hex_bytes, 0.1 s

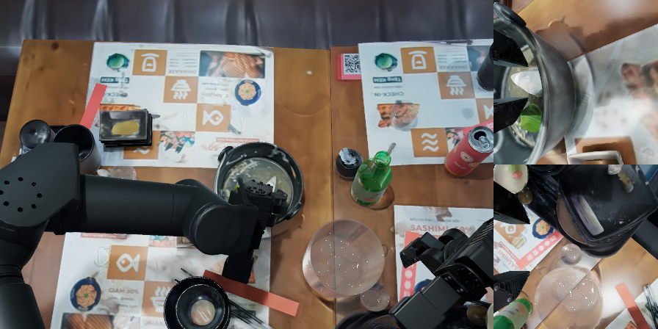R 272 832 118, 1 100 0, -66 0 75, 59. L 37 1019 304, 14 89 44, -96 1 29, 40. Camera 1057, 0 94 34, 100 0 0

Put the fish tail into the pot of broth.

80080080080080080070E8028057F88008008009FF
